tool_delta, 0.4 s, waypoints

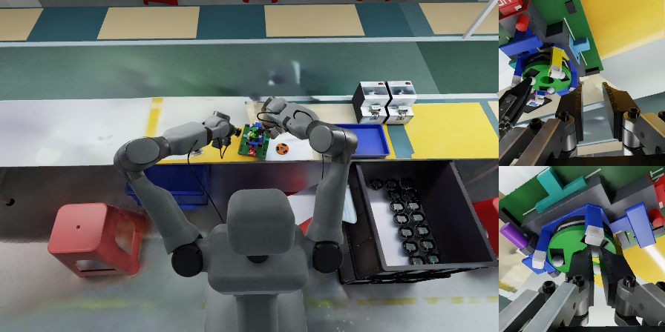R 41 1151 806, -28 93 25, -66 0 -75, 11. L -57 1106 797, 27 79 55, -90 0 44, 17. Camera 1257, 0 88 47, 100 0 0

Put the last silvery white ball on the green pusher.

R500500500500500501540 L500500500500500500499
